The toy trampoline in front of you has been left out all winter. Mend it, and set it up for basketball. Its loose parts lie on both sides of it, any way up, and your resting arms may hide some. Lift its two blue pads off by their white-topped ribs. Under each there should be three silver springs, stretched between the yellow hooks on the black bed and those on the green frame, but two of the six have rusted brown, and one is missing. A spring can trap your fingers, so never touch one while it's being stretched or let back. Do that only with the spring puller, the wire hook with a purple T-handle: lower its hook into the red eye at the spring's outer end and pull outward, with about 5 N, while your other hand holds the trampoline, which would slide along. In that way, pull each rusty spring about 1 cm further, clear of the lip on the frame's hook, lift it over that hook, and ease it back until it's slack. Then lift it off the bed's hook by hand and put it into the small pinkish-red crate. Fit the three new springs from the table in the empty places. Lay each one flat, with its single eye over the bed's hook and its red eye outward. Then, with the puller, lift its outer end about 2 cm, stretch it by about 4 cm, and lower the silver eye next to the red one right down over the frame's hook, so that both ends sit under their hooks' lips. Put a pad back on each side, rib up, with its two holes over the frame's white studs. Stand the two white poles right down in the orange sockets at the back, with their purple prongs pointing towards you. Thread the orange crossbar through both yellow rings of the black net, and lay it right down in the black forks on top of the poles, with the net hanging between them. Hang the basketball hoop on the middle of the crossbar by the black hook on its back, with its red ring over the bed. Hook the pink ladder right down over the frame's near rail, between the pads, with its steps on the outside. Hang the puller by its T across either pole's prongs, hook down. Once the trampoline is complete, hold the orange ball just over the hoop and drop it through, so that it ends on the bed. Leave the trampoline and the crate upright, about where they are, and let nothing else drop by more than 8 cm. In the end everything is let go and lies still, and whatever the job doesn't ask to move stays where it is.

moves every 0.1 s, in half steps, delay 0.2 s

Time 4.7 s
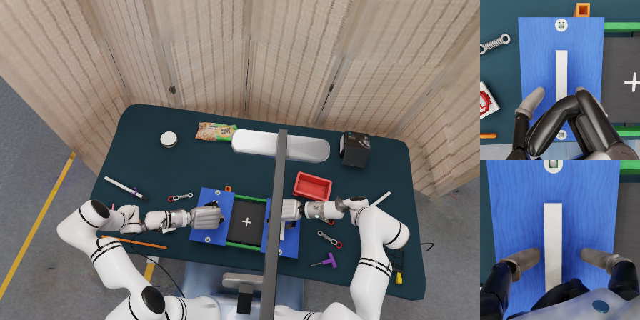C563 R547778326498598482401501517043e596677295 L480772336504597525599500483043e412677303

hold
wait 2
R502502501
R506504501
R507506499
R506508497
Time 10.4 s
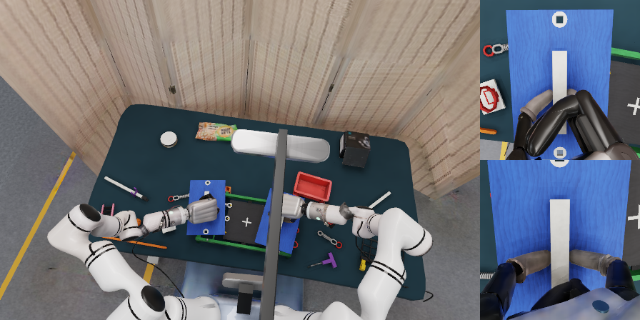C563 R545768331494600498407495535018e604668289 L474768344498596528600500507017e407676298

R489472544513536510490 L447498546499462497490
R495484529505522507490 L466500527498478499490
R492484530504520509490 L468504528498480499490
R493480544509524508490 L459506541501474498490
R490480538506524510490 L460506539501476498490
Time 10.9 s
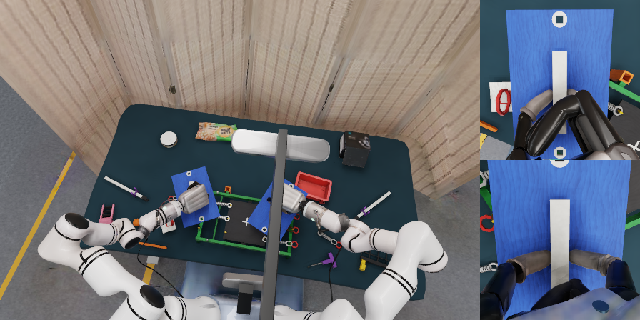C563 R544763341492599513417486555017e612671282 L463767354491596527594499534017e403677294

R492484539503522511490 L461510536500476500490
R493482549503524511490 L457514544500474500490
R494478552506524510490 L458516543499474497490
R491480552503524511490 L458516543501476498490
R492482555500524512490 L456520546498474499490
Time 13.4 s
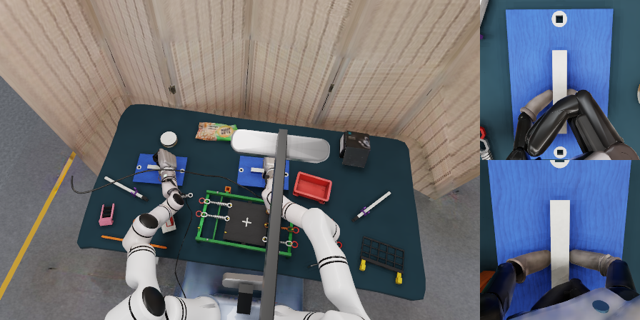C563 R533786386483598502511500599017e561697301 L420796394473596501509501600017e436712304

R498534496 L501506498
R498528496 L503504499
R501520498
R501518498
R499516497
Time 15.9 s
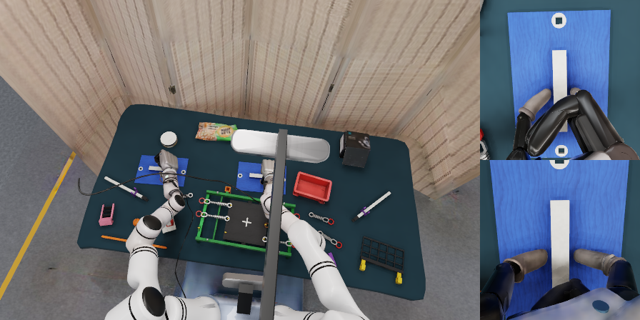C563 R533795386483598503511499599037e556706297 L422796394472596502510501599037e437712304

R507466499 L503464499
R506460501 L505460498
R504464500 L504462500
R504470500 L506468501
R523478483502494497485 L526478494496500495460
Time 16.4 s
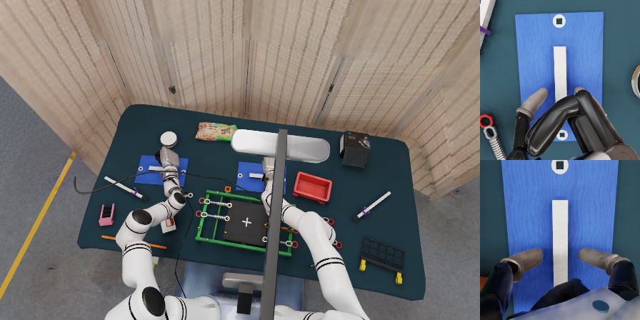C563 R534787386483599502511500599038e563698300 L424788394472596502511501599038e432705306

R541482468503488495485 L547486485492500491460
R563486462503486490494 L561488482489502487488
R564484460503484490500 L562486480488502484500
R561484457503484490500 L561484482488502484500
R562484455503484490500 L560484479488504484500
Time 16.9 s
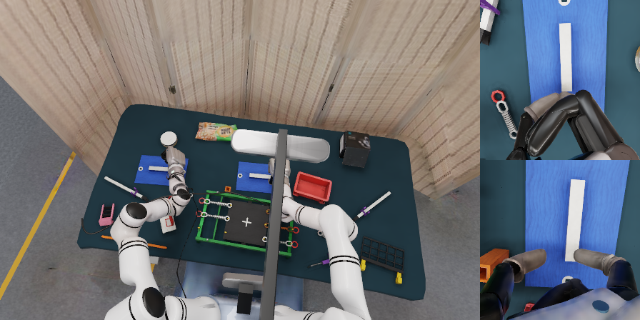C563 R543782378487599502500498600029e576690301 L435785390480598495513508599000e431698309

R561484454502484492500 L563484478488504484500
R561484454502486492500 L564484476487504486500
R539490472501492494500 L542490487492502491500
R535492467500492496500 L541490484493502489500
R541490452500486496500 L550488476490504485500
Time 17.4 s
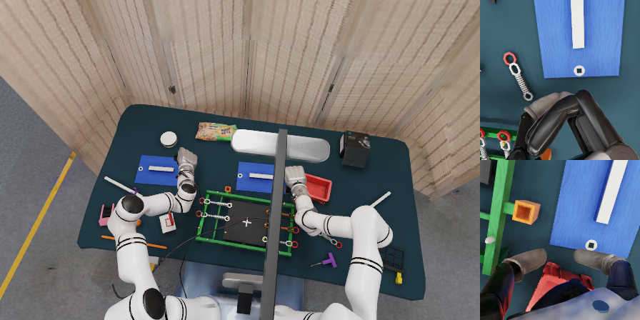C563 R556778368493600503488496599029e593683296 L450782385491598485517516597000e431690311

R557490445501486494500 L565484475489506482500
R537492468500492496500 L538488485493504489500
R531494462499494497500 L539488480493504489500
R534492448499490497500 L549486470490504485500
R547496437499490497500 L564484467488508481500
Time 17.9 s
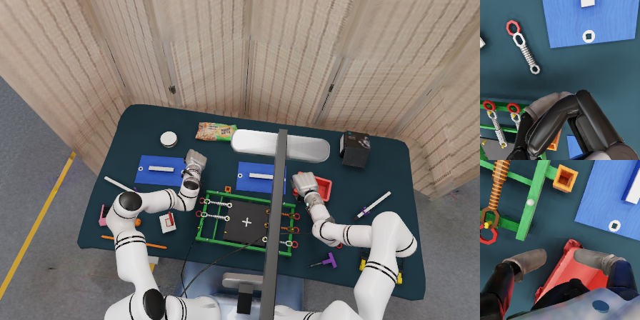C563 R564775358496600504478495597029e604679290 L460779380501597478522522595000e431685312

R531496462 L539488480493504489500
R527500456498496499500e523486476 L536490477493504487500
R530500443498494499500e528484467 L546490467492506482500
R543502432497494498500 L557488461491508479500
R525500459 L533492475495506488500
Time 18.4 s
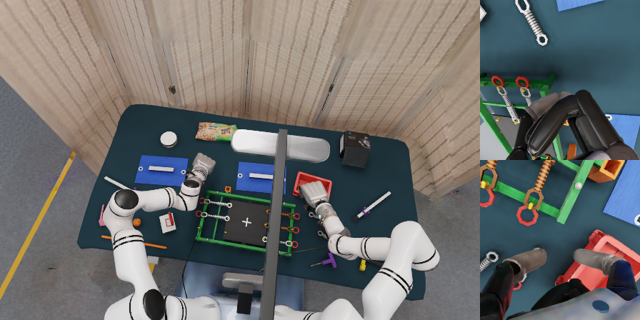C563 R573774345497600504472496596029e612675282 L473777372513594470531525592000e429682312

R523506455497496501500 L534494473495506488500
R525508440 L543494465493508484500
R537514427495498502500 L555492455492512482500
R520506456 L532494472495508488500
R518512455497500501500 L531498474497508489500
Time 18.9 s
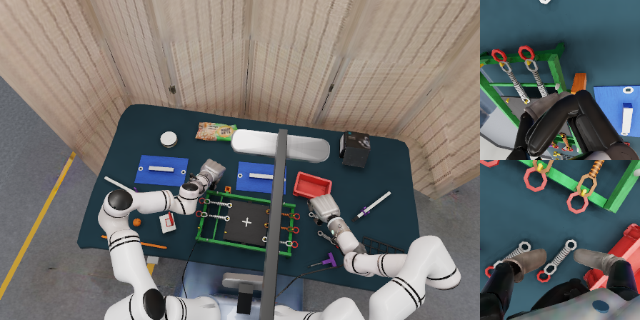C563 R581775331496600502470497595029e620674271 L486775363524590462541526587000e426681311

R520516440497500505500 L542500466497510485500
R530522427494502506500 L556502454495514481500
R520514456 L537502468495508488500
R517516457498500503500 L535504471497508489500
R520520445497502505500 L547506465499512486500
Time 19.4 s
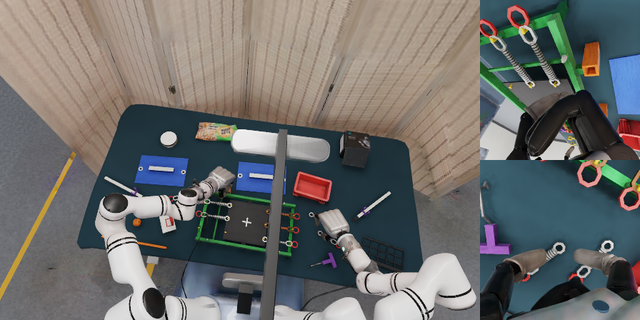C563 R586778319492600500470498595029e624675261 L495775355530586458551523583000e424685309

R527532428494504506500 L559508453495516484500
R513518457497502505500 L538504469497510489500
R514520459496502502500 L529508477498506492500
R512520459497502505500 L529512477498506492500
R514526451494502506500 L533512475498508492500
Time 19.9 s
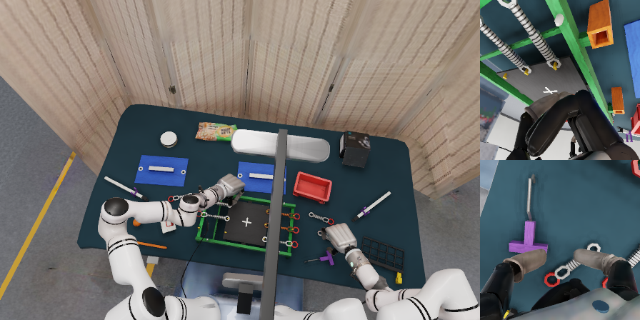C563 R591782309489599499472498596029e626677255 L504777349534582454560519578000e423690308

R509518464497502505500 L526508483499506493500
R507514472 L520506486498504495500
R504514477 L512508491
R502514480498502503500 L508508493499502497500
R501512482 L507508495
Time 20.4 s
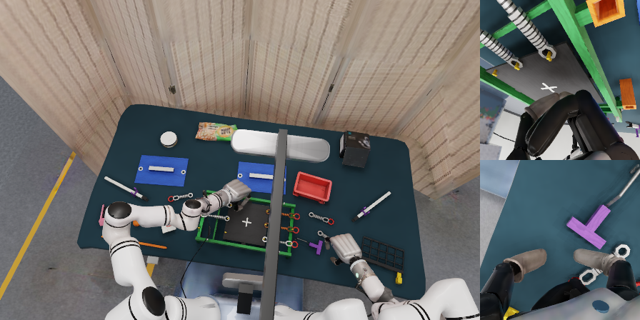C563 R594787300486599496473500596029e627680251 L510779344536580451564517575000e424695307

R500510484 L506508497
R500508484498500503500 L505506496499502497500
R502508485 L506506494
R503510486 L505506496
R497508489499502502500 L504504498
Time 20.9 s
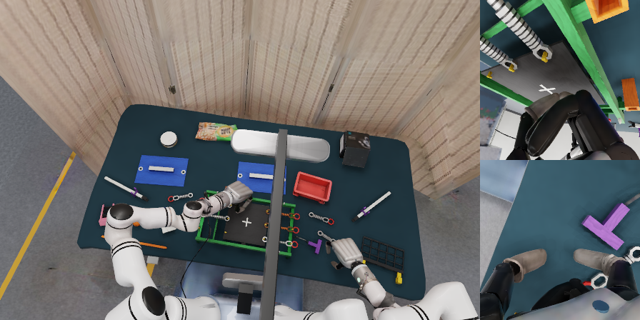C563 R595789297484599496474500597029e627681249 L511781343536579451566516574000e424697307

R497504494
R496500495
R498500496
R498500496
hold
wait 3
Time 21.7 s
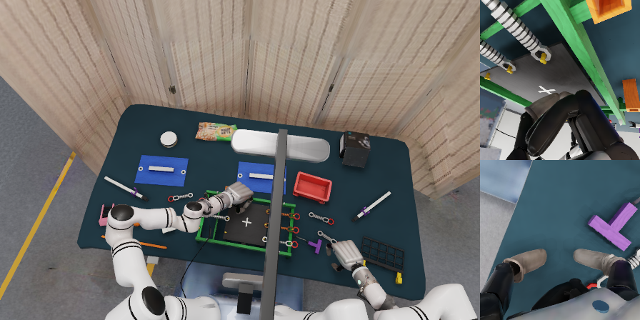C563 R595790296484599495475500597028e627682248 L512782343536579451566516574000e426696308

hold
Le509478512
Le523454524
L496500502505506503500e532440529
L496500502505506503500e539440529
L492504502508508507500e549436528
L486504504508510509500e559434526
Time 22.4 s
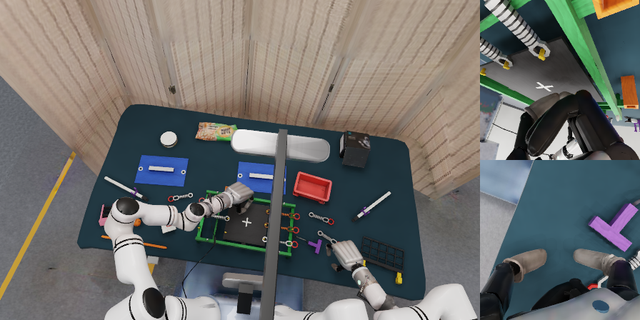C563 R595790296484599495475500597028e627682248 L514781342542575449563516576000e429690311

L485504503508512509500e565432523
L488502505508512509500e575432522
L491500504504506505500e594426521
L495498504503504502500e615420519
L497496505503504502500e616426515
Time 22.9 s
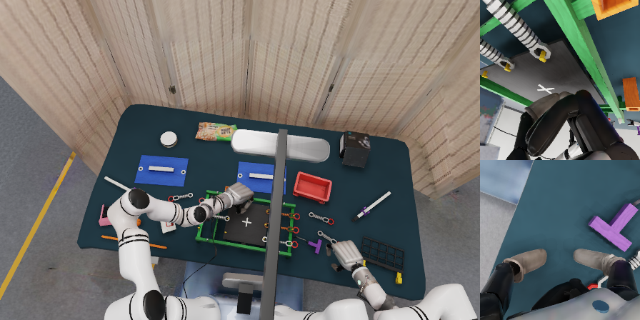C563 R595790296484599495475500597028e627682248 L512782342538578450565516575000e437682314

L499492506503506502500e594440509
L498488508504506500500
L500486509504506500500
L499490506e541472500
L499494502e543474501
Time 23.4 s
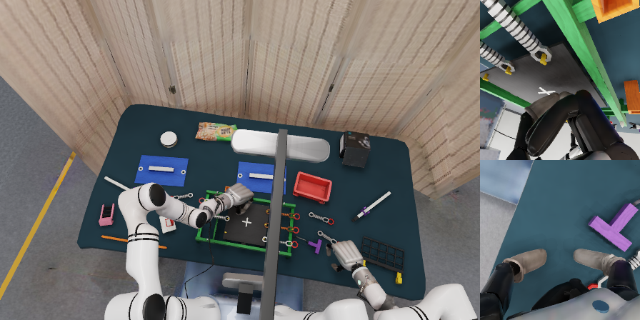C563 R595790296484599495475500597028e627682248 L512782343537579451565516574000e447676316

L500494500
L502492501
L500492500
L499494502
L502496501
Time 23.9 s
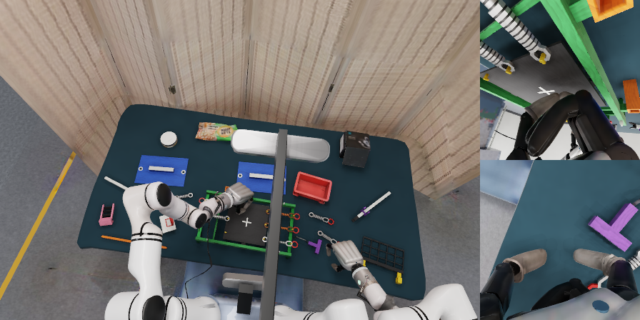C563 R595790296484599495475500597028e627682248 L512782343535580451566516573000e450674316

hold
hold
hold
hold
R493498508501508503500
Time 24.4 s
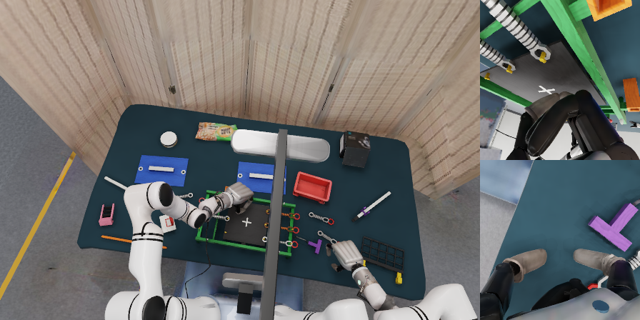C563 R595790296484599495475500597028e627683248 L512782343536579451566516573000e451673316

R487496518502516505500
R477492528504526509500
R475490532503532511500
R473492528502536513500
R473494528502538513500
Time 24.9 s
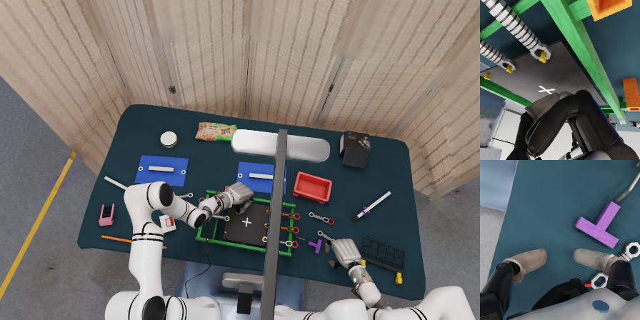C563 R592788300479598500491498600028e627686247 L512782343536579451566516573000e451673316

R472498525502538513500
R474500526500536512500
R481500517500522509500
R484502516501516507500
R487504518502516505500
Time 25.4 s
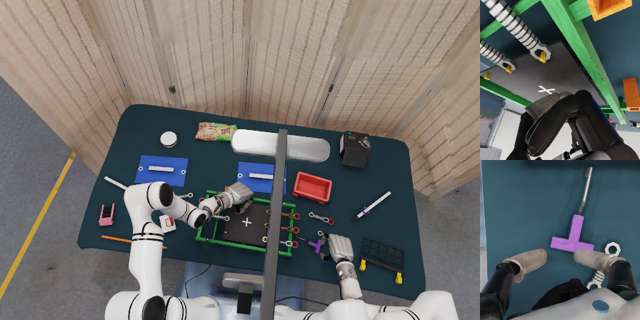C563 R586788306471595508520498598028e624696246 L512782343536579451566516573000e451673316

R483504518501516507500
R488502516500514504500
R491500511501508503500
R491502511501506503500
R491506511501508503500
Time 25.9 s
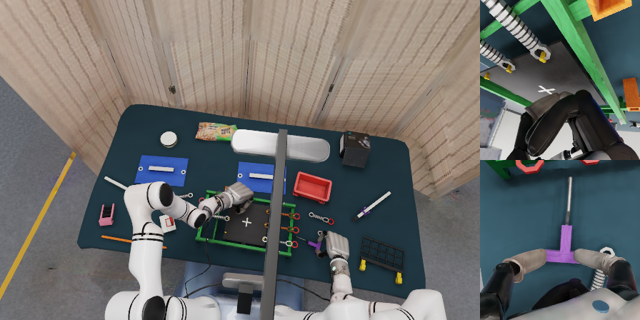C563 R584789309469594511532499595028e622703247 L512782343536579451566516573000e451673316

R489506515501510503500
R494504510499506502500
R496500507
R498500503
R498500503
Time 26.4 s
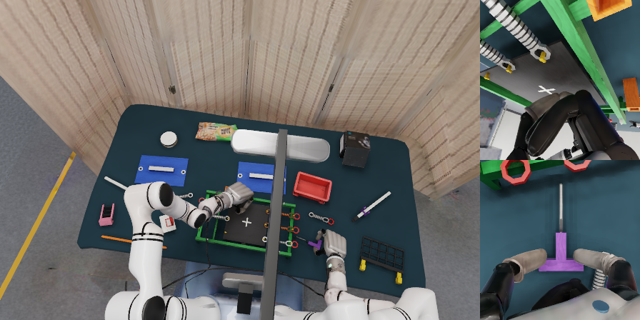C563 R583790311468594512537500593028e620706248 L512782343536579451566516573000e451673316

R498500503
R498498503
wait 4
R497510501
R497520501
R497528501
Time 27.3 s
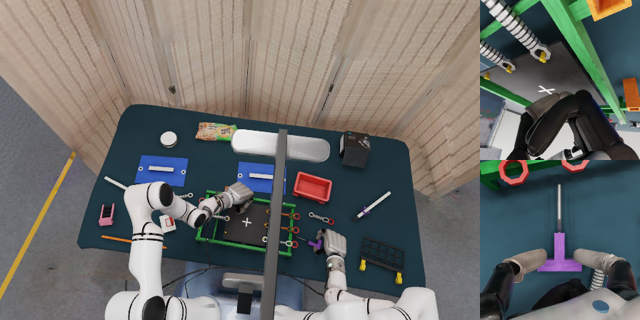C563 R583790311468594512537500593028e620707249 L512782343536579451566516573000e451673316

R497532498
R497530498
R497526498
R498518499
R499512497
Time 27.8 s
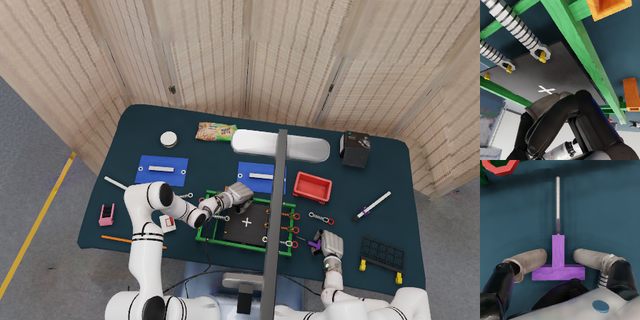C563 R582797312468594513537500593028e618710249 L512782343536579451566516573000e451673316

R499508497500502500491
R499506497500502500491
R501504498500500500481
R504502498500500500484
R502502497500500500492
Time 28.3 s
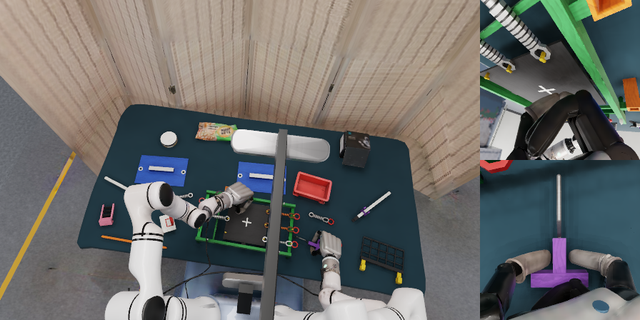C563 R582799312468594513538500593012e617712249 L512782343536579451566516573000e451673316

R504502498500500500492
R504502498500500500492
hold
R505490498
R507478499
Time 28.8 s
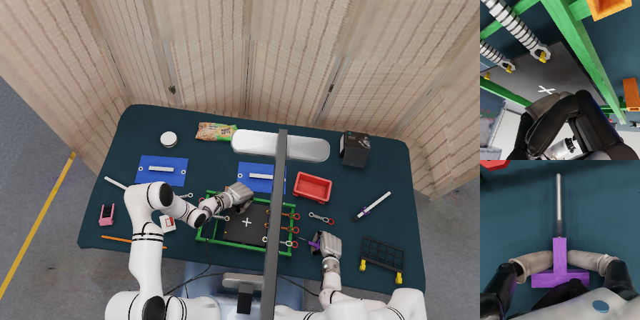C563 R582799312468594513537500593012e618711248 L512782343536579451566516573000e451673316

R512460502
R521448507
R523432513
R520424514
R512430516
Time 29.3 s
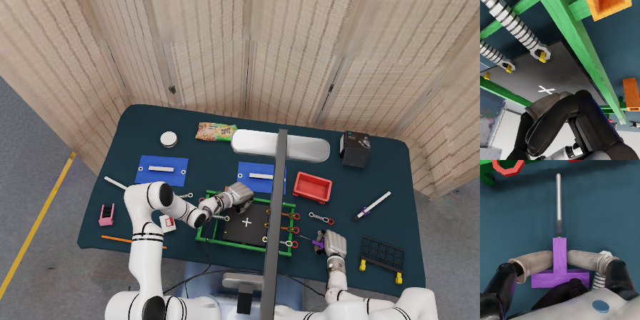C563 R585789312468594512537501593012e621704249 L512782343536579451566516573000e451673316

R508442514
R502468508
R502488505
hold
hold
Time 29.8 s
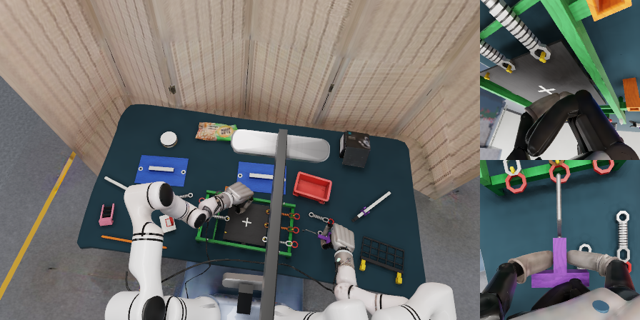C563 R586778314468594513537500593012e625695250 L512782343536579451566516573000e451673316

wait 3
R496504507502496505492 L493506496
R491510511505490512492 L484512491
R488518516505484519492 L478520485
R485524514505480524492 L480522482
R492516507504484514492 L486516488
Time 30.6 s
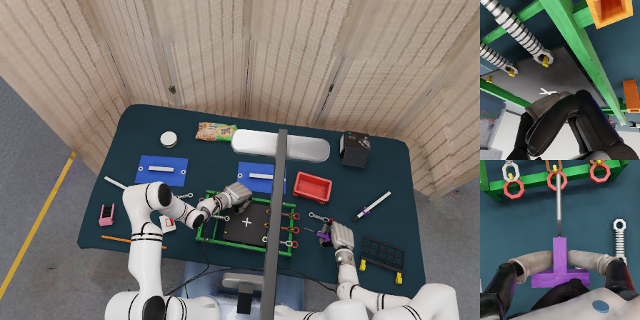C563 R584780317456589514531501595012e625693248 L509784342536579451566515574000e449674316

R494516503502488508492 L495508493
R491516508505490512492 L500502496
R492518507503490511492 L500502496
R491514504501490510492 L500502496
R495508502500494504492 L500502496
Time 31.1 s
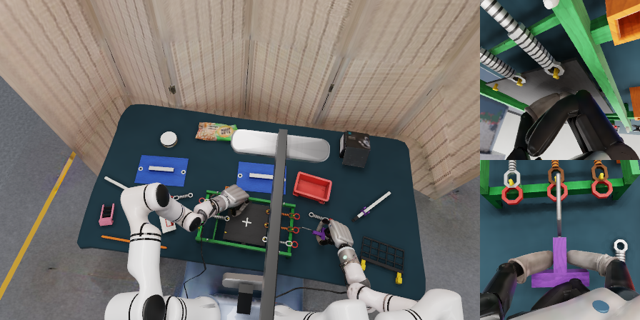C563 R582783319446583512523500597012e626692246 L508785341536579451566515574000e448676316

R498510499502496501492 L500502496
R495512502502496505492
R496516500500496504492
R496514502501496503492
R496508502
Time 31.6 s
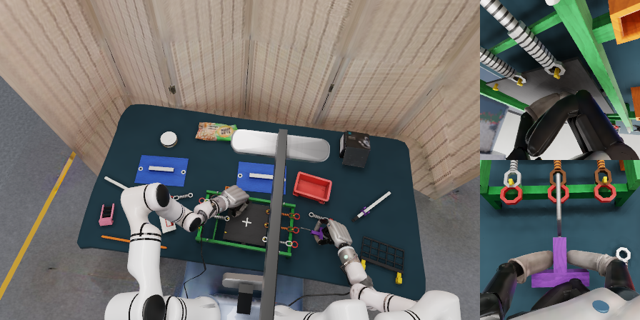C563 R581786320442580511519500598012e625694246 L508785341536579451566516573000e448676316

R498504499
hold
hold
hold
L498504499
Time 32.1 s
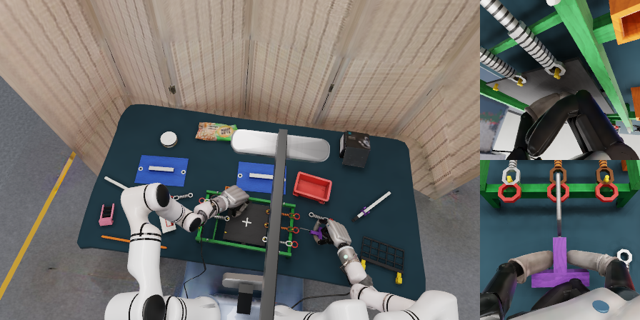C563 R581787320441580511518499598012e625695246 L508785340536579451566516574000e448676316

L494506499
L492506498
L493506501
L492508498
L500500500
L500500500500500500500
L498500499
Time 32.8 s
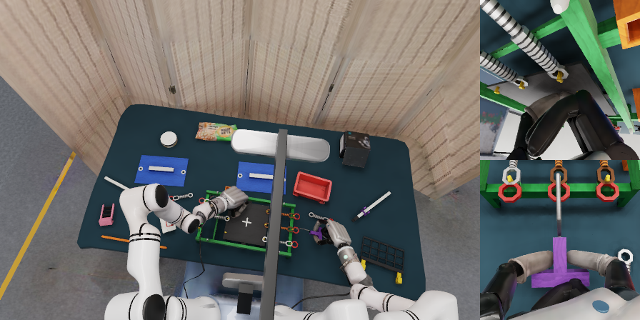C563 R581787320441580511518500598012e625695246 L507786340537579451566515574000e447677316

hold
hold
L497500498
L497502498
L497502498
hold
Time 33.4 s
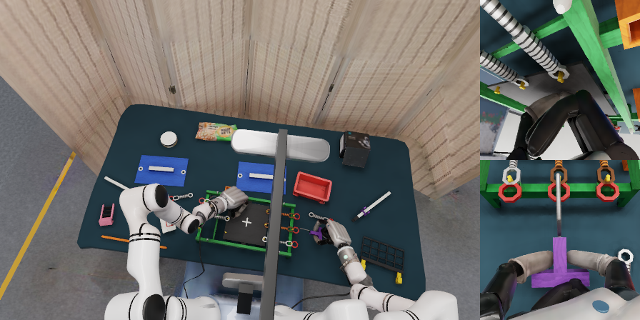C563 R581787320441580511518500598012e625695246 L507786340537579451566514573000e447677316

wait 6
L497502498
L497504498
L497504498
L497502498
L498502499
L498504499
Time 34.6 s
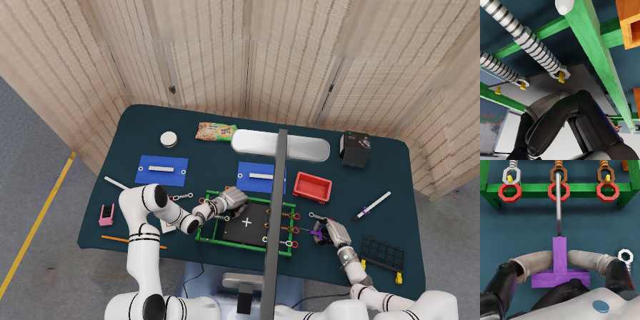C563 R581787320441580511518500598012e625696246 L507786340537579451566514573000e447677316

L498504499
L498502499
L498502499
L498504499
R498508499499502502493 L498504499
R498516499497504501493 L498502499
R500520500 L498502499
R500520500 L498504499
R500520500 L498502499
R498518499 L498502499
R503508499500500496493 L498504499
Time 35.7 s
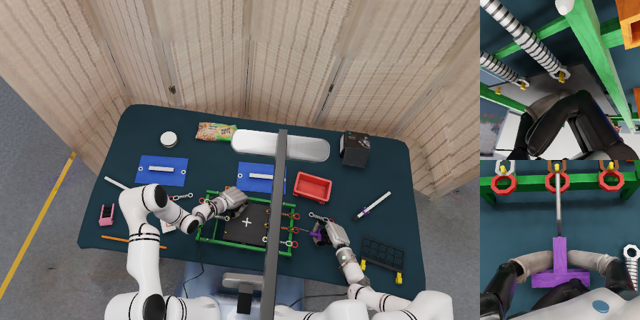C563 R581792320441580511520501598012e624698246 L507786340537579451566514573000e447677316

R505496498498500492493 L498504499
R512490500497502489493 L498502499
R515488502498502487493 L498502499
R515488502500502488493 L498502499
R518488501499502486493 L498502499
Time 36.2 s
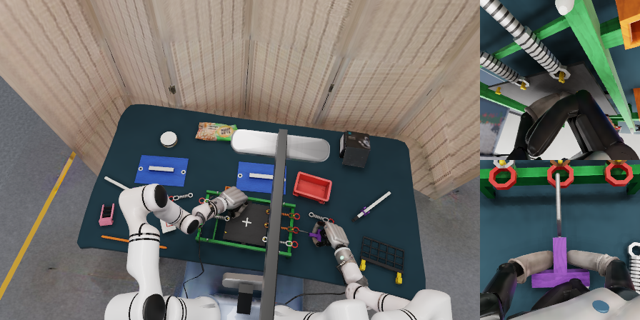C563 R581792319447584509519501598012e624698247 L507786340537579451566514573000e447677316

R519488499498502483493 L498504499
R519488499497504485493 L498504499
R519490499497504485493 L498502499
R521490500496502482493 L498502499
R522488498496502482493 L498502499
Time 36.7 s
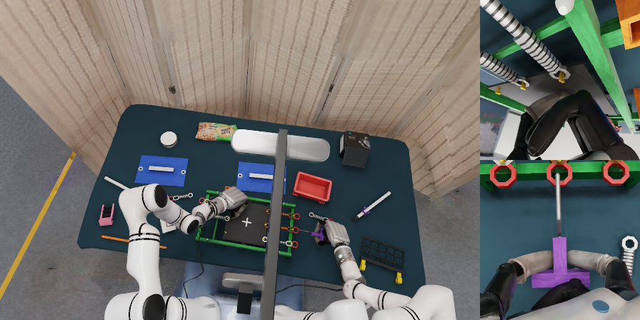C563 R583788319458590508519500598012e624695250 L507786340537579451566514573000e447677316

R523488497498504483493 L498504499
R519484499497504485493 L498504499
R515478502498504487493 L498502499
R514476503498504487493 L498502499
R514476503499502486493 L498504499
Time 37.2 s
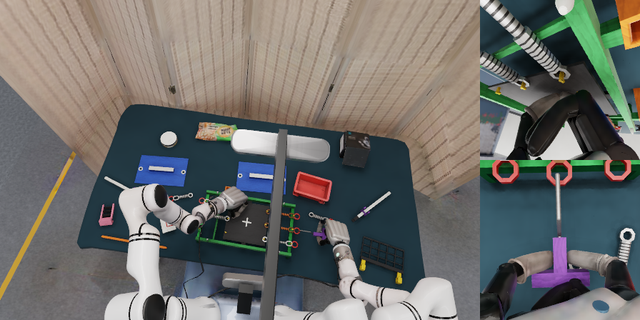C563 R584785319469595505519501598012e624693254 L507786340537579451566514573000e447677316

R514476503501502487493 L498504499
R514478503500504488493 L498502499
R515488502499504493493 L498502499
R516494504 L498504499
R517498503 L498504499
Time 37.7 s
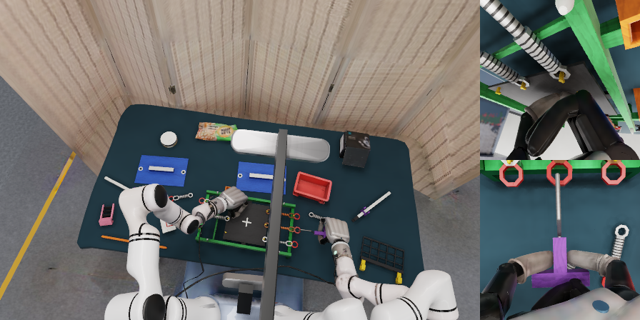C563 R584780319476597504519501598012e624691257 L507786340537579451566514573000e447677316

R515498502 L498502499
R512498502 L498502499
R512498502 L498504499
R511498501 L498504499
R508498502 L498502499
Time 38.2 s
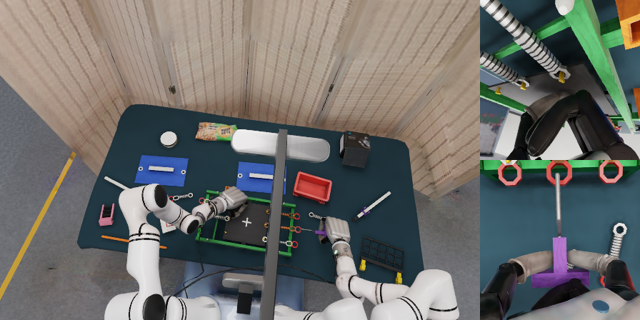C563 R585780319477597504519500598012e624690257 L507786340537579451566514573000e447677316

R506500501 L498502499
L498504499
L498504499
L498502499
L498502499
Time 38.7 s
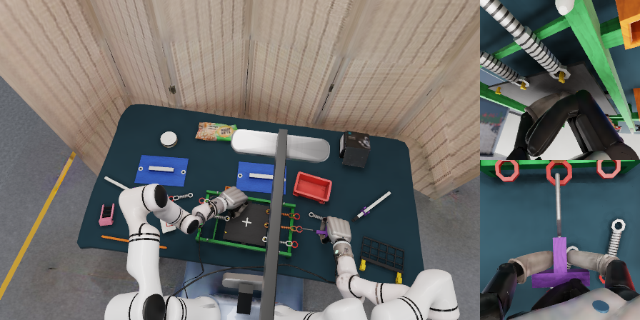C563 R586780319478597505520500598012e624691258 L507786340537579451566514573000e447677316

R490500501 L498504499
R480498503499500497492 L498504499
R468496505499500497492 L498502499
R467496506499500497492 L498502499
R466498504 L498504499
R463498504501500498492 L498504499
R466502504499498502492 L498502499
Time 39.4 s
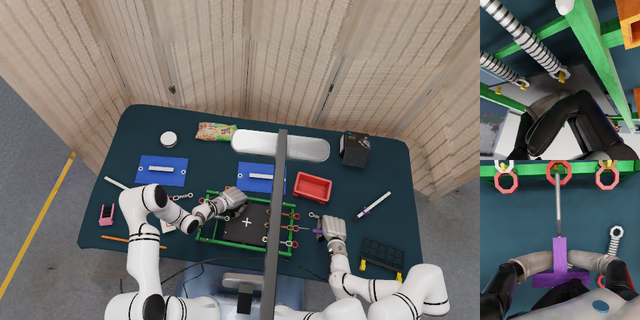C563 R581779320482598504520500598012e622695261 L507786340537579451566514573000e447677316

R469508503501498507492 L498502499
R478520502502498513492 L498504499
R480530498503498520492 L498504499
R484534496502498522492 L498502499
R484532496501496519492 L498502499
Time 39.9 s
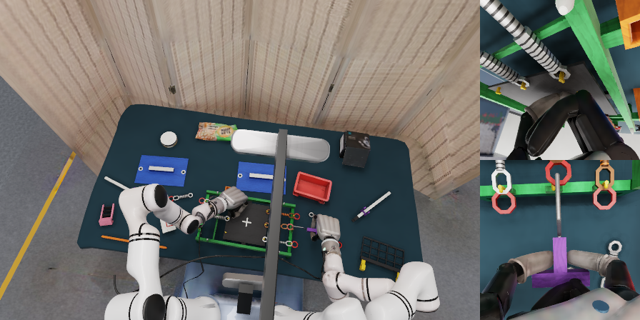C563 R577782321475597506521499598012e620699262 L507786340537579451566514573000e447677316

R481524494501496514492 L498504499
R476518493499496511492 L498504499
R472514493499496511492 L498502499
R473512494499496511492 L498502499
R478498494498498508492 L498504499
